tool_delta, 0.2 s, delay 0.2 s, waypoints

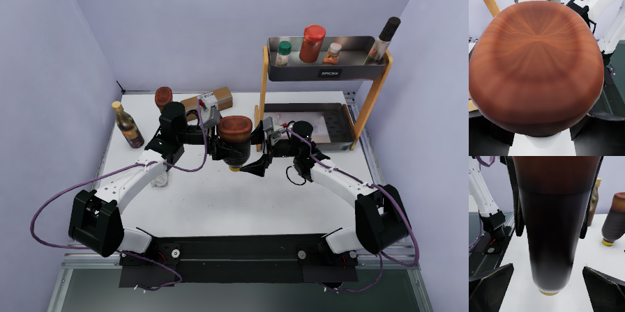R 29 711 424, -100 2 -1, -1 3 100, 94. L 13 647 430, 100 1 -1, -1 -3 -100, 59. Camera 949, 0 86 51, 100 0 0

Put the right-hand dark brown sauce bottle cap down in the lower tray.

R499503516499501500501 L500500500499500501459
